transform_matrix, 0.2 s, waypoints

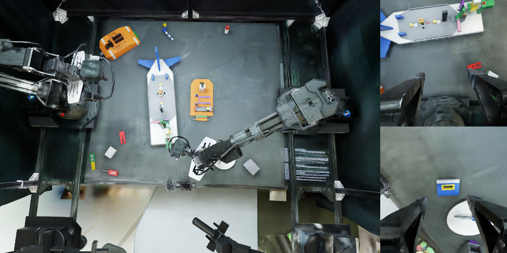R -215 -63 49, 0 2 -100, 92 -40 -1, 56. L -3 267 256, -1 -48 -88, -100 0 1, 60. Camera -248 -16 963, 18 0 -98, 3 -100 0
right matrix: 0.398 0.917 -0.002 -0.215 0.917 -0.398 0.017 -0.063 0.015 -0.009 -1.000 0.049; gripper: 0.056
left matrix: 0.004 -1.000 -0.007 -0.003 -0.877 0.000 -0.481 0.267 0.481 0.008 -0.877 0.256; gripper: 0.060

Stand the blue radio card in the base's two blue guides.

right matrix: 0.397 0.918 0.005 -0.213 0.918 -0.397 0.004 -0.067 0.006 0.003 -1.000 0.030
left matrix: 0.003 -1.000 -0.007 -0.003 -0.876 0.001 -0.482 0.267 0.482 0.008 -0.876 0.256
